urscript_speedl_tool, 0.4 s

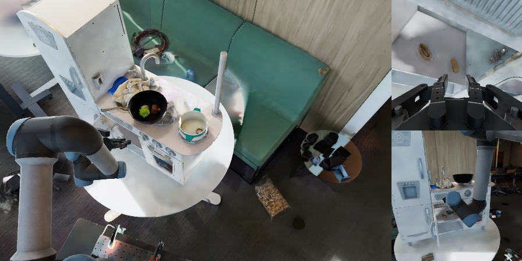R -350 1251 701, 58 63 52, 81 -38 -44, 33. Camera 1535, 0 85 52, 100 0 0

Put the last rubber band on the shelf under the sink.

speedl(in_tool([-0.068, 0.086, -0.177, -0.21, -0.27, -1.03]), a=5)
rq_move(156)
